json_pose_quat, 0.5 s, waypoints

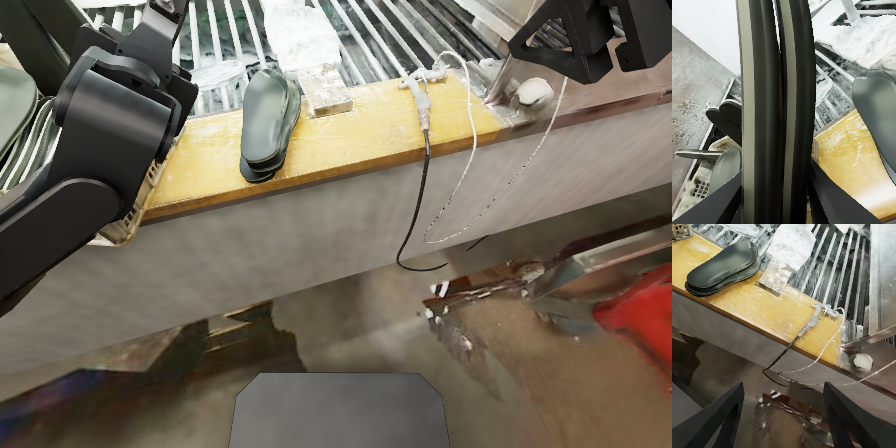R 491 -157 361, 71 25 -66, 58 -74 35, 62. L 571 250 272, 92 30 -25, 7 -75 -66, 37. Base. Camera 217 23 483, 52 -1 -85, 0 -100 1
{"right": {"position": [0.491, -0.157, 0.361], "rotation": [0.029, 0.837, 0.361, 0.410], "gripper": 0.062}, "left": {"position": [0.571, 0.250, 0.272], "rotation": [0.310, -0.771, 0.169, -0.530], "gripper": 0.037}, "base": [0.000, 0.000, 0.000]}

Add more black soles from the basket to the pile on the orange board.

{"left": {"position": [0.659, 0.192, 0.203], "rotation": [0.432, -0.805, 0.155, -0.376], "gripper": 0.020}, "base": [0.000, 0.000, -0.001]}
